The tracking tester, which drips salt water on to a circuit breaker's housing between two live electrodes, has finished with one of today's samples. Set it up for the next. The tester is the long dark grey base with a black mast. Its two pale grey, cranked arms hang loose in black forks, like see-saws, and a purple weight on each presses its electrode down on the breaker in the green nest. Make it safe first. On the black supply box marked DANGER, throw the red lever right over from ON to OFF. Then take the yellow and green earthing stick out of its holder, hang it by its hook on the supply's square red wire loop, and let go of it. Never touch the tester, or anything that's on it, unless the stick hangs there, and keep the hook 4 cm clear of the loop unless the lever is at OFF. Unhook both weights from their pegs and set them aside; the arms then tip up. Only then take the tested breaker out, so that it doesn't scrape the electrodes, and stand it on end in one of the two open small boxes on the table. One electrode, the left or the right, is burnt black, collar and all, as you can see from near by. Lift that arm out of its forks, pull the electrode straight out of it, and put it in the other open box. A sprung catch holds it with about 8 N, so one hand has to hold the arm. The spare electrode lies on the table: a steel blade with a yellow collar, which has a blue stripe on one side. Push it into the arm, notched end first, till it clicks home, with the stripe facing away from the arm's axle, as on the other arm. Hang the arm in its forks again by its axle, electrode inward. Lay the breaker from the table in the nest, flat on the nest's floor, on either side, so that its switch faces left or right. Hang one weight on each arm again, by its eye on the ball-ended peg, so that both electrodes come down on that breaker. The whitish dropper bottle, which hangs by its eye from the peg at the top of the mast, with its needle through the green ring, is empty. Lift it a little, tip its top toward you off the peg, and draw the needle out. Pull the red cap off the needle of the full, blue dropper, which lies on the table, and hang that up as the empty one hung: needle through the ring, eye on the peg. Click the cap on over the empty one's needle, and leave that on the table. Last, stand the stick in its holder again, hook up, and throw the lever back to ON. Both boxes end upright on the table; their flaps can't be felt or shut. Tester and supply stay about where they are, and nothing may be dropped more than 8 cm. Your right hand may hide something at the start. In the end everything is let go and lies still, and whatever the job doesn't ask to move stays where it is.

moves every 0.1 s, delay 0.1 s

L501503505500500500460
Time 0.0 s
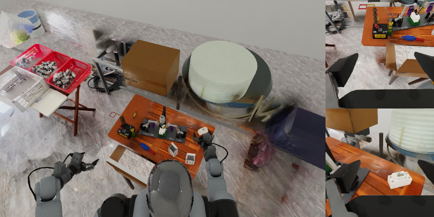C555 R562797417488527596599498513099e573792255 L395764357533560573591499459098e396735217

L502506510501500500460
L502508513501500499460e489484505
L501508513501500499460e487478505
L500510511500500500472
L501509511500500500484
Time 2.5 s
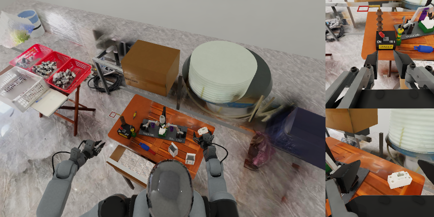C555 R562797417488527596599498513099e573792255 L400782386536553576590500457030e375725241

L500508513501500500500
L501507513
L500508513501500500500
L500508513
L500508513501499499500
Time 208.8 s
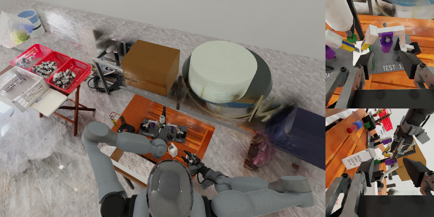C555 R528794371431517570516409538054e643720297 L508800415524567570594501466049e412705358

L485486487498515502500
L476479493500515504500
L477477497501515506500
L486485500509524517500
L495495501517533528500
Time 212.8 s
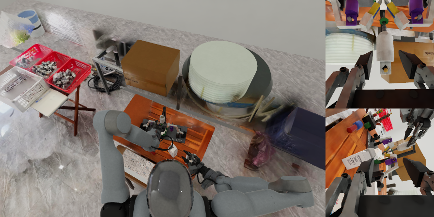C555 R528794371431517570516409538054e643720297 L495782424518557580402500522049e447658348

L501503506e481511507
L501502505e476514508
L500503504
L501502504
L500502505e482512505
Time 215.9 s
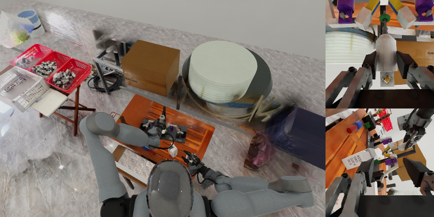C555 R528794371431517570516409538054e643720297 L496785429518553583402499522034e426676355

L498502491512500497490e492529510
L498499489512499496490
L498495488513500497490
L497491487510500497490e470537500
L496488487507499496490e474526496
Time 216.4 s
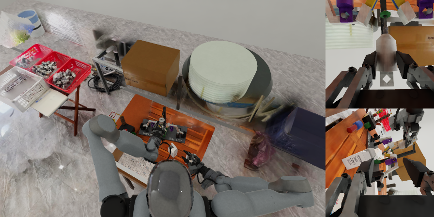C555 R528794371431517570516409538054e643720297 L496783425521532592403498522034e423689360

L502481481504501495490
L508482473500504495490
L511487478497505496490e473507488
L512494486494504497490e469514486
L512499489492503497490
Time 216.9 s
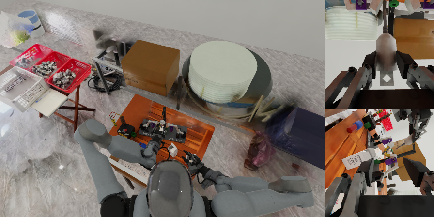C555 R528794371431517570516409538054e643720297 L498776416526527593404504526034e410695355

L515496489492505497490
L510496492495504498490e480512489
L509497494495503498490e479518489
L511503491492503497490
L514499491492504497490
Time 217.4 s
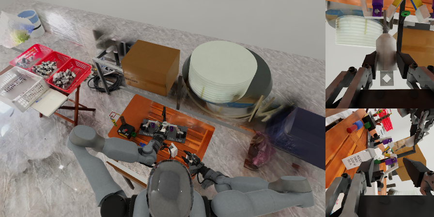C555 R528794371431517570516409538054e643720297 L503776412533538586406511531034e401700350

L513500492493504497490
L509498496496503498490e493505496
L508501496495502499490e495506497
L510504494493503498490
L513504495493504497490
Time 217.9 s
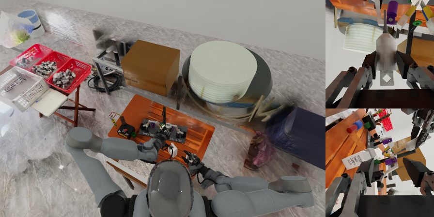C555 R528794371431517570516409538054e643720297 L509777408540547579408518535034e398701349

L511504496493503498490
L508502498495502499490
L508503498495502499490
L510506498494502498490
L512506498494503498490
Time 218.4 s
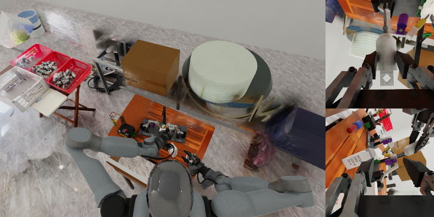C555 R528794371431517570516409538054e643720297 L514780406545555570411525537034e398702348

L512508497493503499490
L511506498494502499490
L511507499494502498490
L511509498494502498490
L510510499494502499490
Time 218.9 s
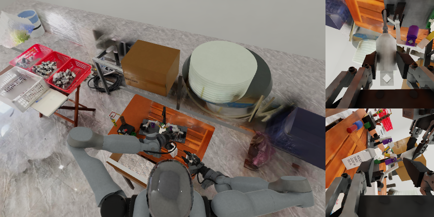C555 R528794371431517570516409538054e643720297 L519784404549562561413532538034e399703350

L511510498494503499490
L510509499494502499490
L507507500495501499490
L508507500496502499490
L509510499495502500490
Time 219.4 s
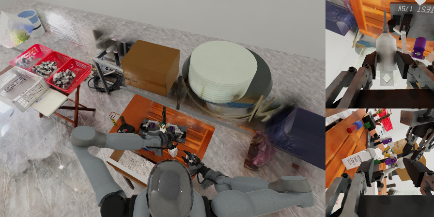C555 R528794371431517570516409538054e643720297 L524789403553567552415538537034e402704352

L510511499494502500490
L510510500494502499490
L509511500494501499490
L509511499495501499490
L506506500497501499490
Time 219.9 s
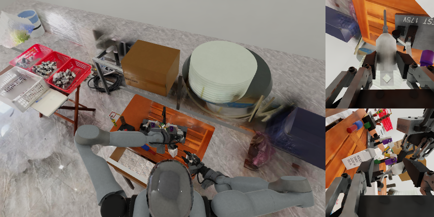C555 R528794371431517570516409538054e643720297 L528794402554572543416542536034e405706354

L502502501488485491490
L501499501477470484490
L499500500474466481490
L501499501474466481490
L499501500473465481490e496520496
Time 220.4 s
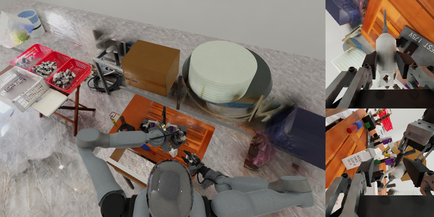C555 R528794371431517570516409538054e643720297 L530795402555573540426565484034e404716353

L500500500474465481490e498516497
L499499502475465482490
L500500500474466481490
L501499499474466481490
L499500500474465481490e500505499
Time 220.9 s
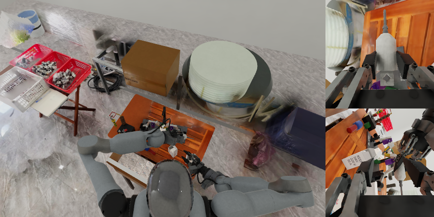C555 R528794371431517570516409538054e643720297 L530795402555573540475560424034e402729350

L504505499483481489490e504481508
L503510502491493497490e508477512
L506512502495500500490
L506513500495501501490
L508512499495501500490e512487510
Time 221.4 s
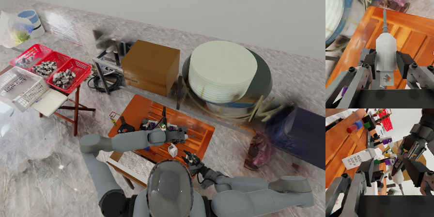C555 R528794371431517570516409538054e643720297 L531799402556575535508537407034e404728352

L508512499495502500490e512482511
L506512501496502501490
L506513501495501500490
L507514498494501500490e514487509
L506515498494501501490e516482511
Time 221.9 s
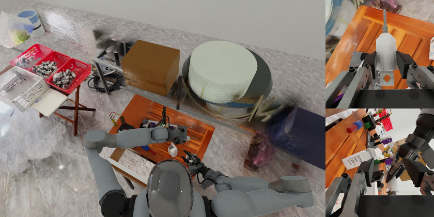C555 R528794371431517570516409538054e643720297 L536805401558578525506526404034e410724356

L505512502496501501490
L505512501496501500490
L506514498495501501490e516489508
L507515496494501501490e519484510
L504509501497501501490
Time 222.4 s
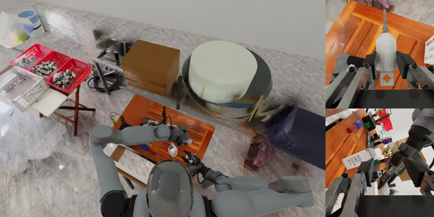C555 R528794371431517570516409538054e643720297 L540812399558580516504517401034e417719361

L502510501497501501490
L505512497496501500490
L507514495495501500490e517494506
L505514496495501501490e518491506
L504510500497501501490
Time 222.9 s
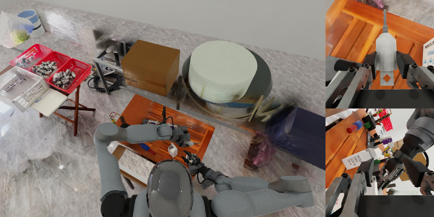C555 R528794371431517570516409538054e643720297 L543817398558581509503510401034e423717363

L504509500497501500490
L504510497496501500490
L504509497496501501490
L503508498497501501490e511498503
L503508498498500500490e509498503
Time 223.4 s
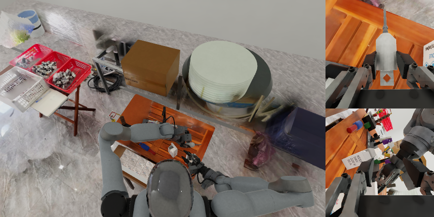C555 R528794371431517570516409538054e643720297 L545822397557582503500503400034e429718365

L501505499
L500504500499500500490
L501505499
L501507498
L501507498
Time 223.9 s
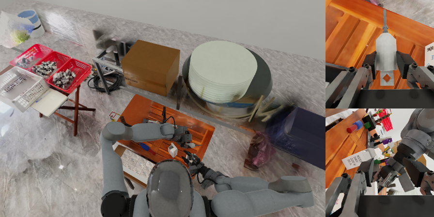C555 R528794371431517570516409538054e643720297 L546824397558582501501501400034e431718365

L500506498
L500506499499501501490
L501506499
L501506499
L500506498
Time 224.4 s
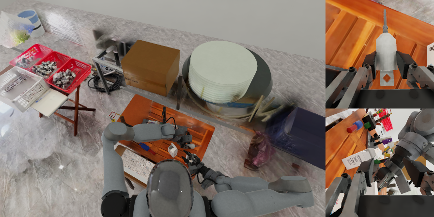C555 R528794371431517570516409538054e643720297 L546827397557582500500500400034e433720366

L500506498
L501506498
L501506499
L500504499e505497501
Le504496501
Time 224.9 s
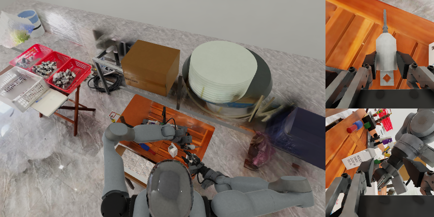C555 R528794371431517570516409538054e643720297 L546829396557582500500500400034e433721366

hold
hold
hold
R495503501496501501484 L500500499499500500517
R490505503492502502484 L500500499499500500517
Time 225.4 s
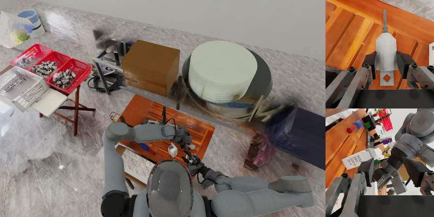C555 R528795371431518571517409539052e643720297 L546829396557582500500500400034e434720366

R484503503491502503488 L500500500500500500515
R485501503492502502500 L500500499500500500505
R485502502492502502500
R485502503492503503500
R484503503492502503500
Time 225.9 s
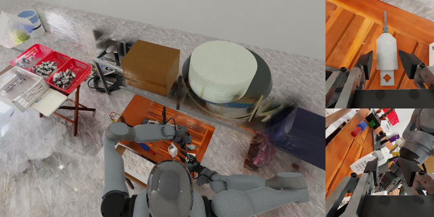C555 R522797373434527570522418552038e641722302 L546829396557582500500500400049e434720366

R484504502492502502500
R490502501496502501500
R489501501496501502500 L498497500
R488505502493502502500 L497494500
R485504503492502502500 L495491501
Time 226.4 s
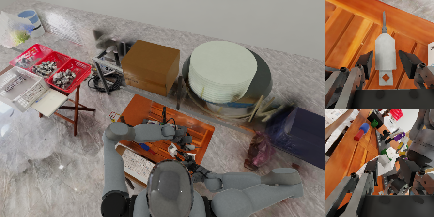C555 R516800374436533570527425560038e639725308 L546829396557582500500500400049e434719366

R485504502492503502500 L496490500
R489502502495502502500 L497493500
R488502501495501502500 L497494499
R488504503493502502500e494511507 L496492499
R486504504493503502500e493513508 L496490500
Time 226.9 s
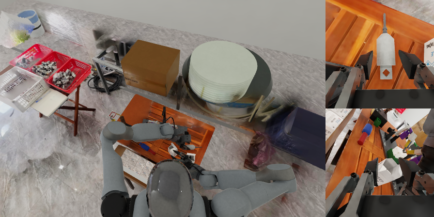C555 R511802376438540568532434568038e636729313 L544825396557582500500500400049e431717365

R486504504493503503500 L496490500
R488503502495502502500 L497493499
R491504503496502501500 L496491500499500497500
R491504503495502502500 L495488500499500495500
R491504504495502502500 L492486502499500494500
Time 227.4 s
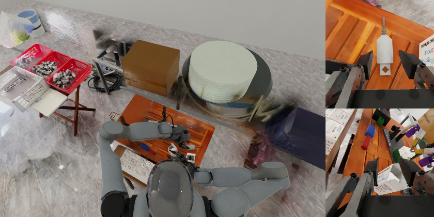C555 R505805377440545566537443573038e633733318 L542821396559581500500499400049e428715365

R492504504495501501500 L495485500499500494500
R491505503495501501500 L495486500499500495500
R492504504496502501500 L495486500499500494500
R492503504496502501500 L495486501499500494500
R492504503495502501500 L493487501498500495500e489494496
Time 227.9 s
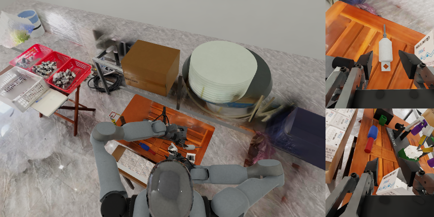C555 R500807378441550563541451577038e629736322 L539814397567574499501498400049e420714362

R491504504495502502500 L494486501499500494500e490494496
R490505504495502502500 L492487502499500494500
R491505504495502501500 L491489501498500495500
R491504504495502501500 L493488501499500494500
R491504504495502501500 L493486502499500494500
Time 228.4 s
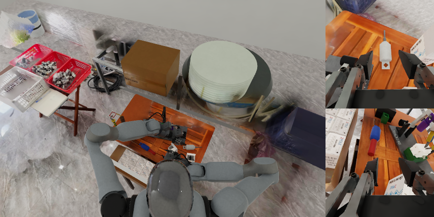C555 R496809379442554560545460580038e626739325 L536807398574567497500496400049e414712359

R492504503496501501500 L494490500499500495500
R492504503496501501500 L494490501499500495500
R492506503495502501500 L493489500498500494500
R491505504495502502500e491499512 L491488502498500494500
R491505505495502502500e491498513 L491489503499500494500
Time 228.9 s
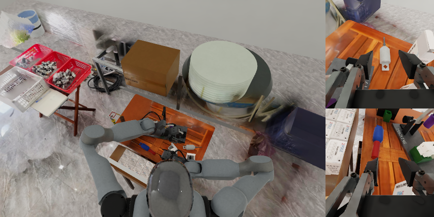C555 R492812380442558557548468582038e622742328 L532801399581559496500494400049e408713356

R492505506495501501500 L491488504499499494500
R492506504495501501500 L490489503499499494500e492498495
R493503505497502500500 L493491502499500495500e495496497
R493504504496502500500 L491493502499500496500
R492505504495501501500e491498510 L490490504499500495500
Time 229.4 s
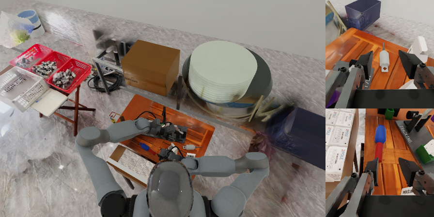C555 R488814382442562553551476583038e618742333 L529796400586550495499492400049e403713353

R492505505495502501500e491496511 L488490505499500494500
R492505505495502501500 L489490504499500494500
R491506504495501501500 L489490504499499494500
R492505506495502501500 L489489504499499494500
R494503505496502501500 L491492502499500495500e497498498
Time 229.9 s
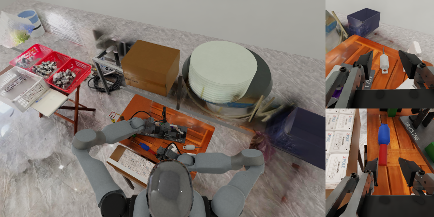C555 R484817383443566548553486583038e614742337 L524790401591541495499491400049e399715350

R494504504496501501500e492495510 L491493502499500495500e498497498
R493506504495501501500e491494512 L489493502499500495500
R493505505495501500500 L487491503499500495500
R493506504495502500500 L486492503499500495500
R492505506495502501500 L488490503499500494500
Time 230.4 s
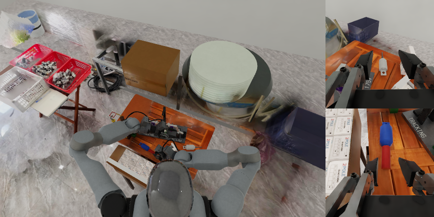C555 R480819385443569544556494583038e610741341 L519786401595532494497489401049e397715348

R492505506495502501500 L488491503499500494500
R494505505496502500500e491494510 L489493503499499495500
R496503502e493491510 L489493502499499495500e498497498
R500501502 L488492500499500495500e498496499
R501501501 L486494501499501496500
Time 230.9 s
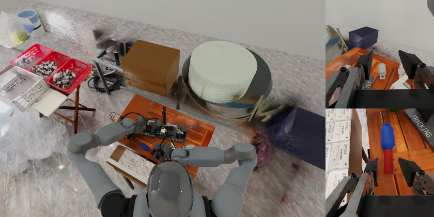C555 R477821386443572541558500582038e606741345 L514781402597521494496487401049e394716346

L486491502499500495500
L486493502499499495500
Re498492505 L487492501499500494500
Re498490506 L488492501499500495500
L491496502500500497500e500497500
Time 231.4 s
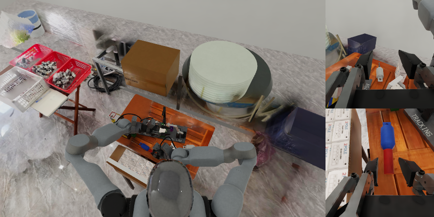C555 R477821386443572541558500581038e606739346 L508776402599512492494485401049e392718344

L491496500500500497500e500496501
L492496498499500497500
L491495499499500497500
L491496499500500497500
L492496500500500497500
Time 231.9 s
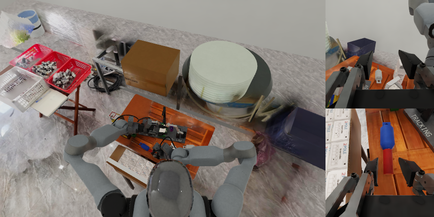C555 R477821386443572541558499582038e605738346 L504774401600506492494484401049e391717343

Re499493503 L492497500
Re499493504 L493497500500500498500
L493497500500500497500
L494498500
L494499500499500499500e500497501
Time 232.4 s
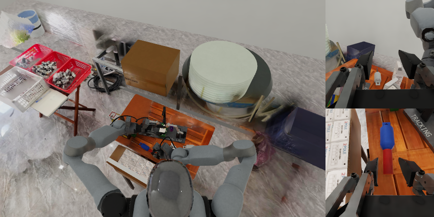C555 R477821386443572541558499582038e605736347 L501772401600502492493484402049e390719342

L494497500499500498500e501496501
L495498499
L496498499500500499500
L495497499500500498500
L495497499
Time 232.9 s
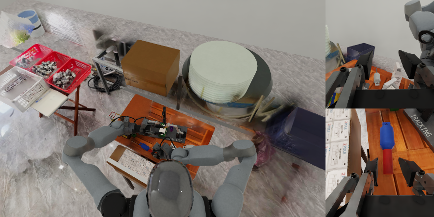C555 R477821386443572541558499582038e605736347 L498771401600499492492483402049e389718342

L495498499500501498500
L494497500
L494499501500500498500
Re499495502 L497498500
Re499495502 L498501500
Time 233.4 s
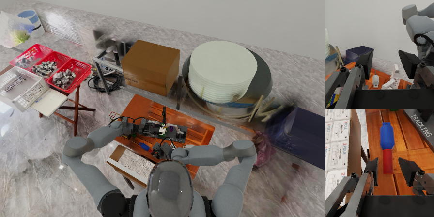C555 R477821386443572541558500581038e605736347 L497769400600496492491483402049e389719341

hold
hold
hold
R498508502
R495514504
R495516503499500501500
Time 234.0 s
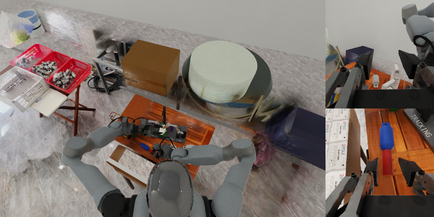C555 R476823387443571541558499581038e604736348 L496769400600495492491483402049e389719341

R496513502
R498509502
R497507501
R496506501
R496507501
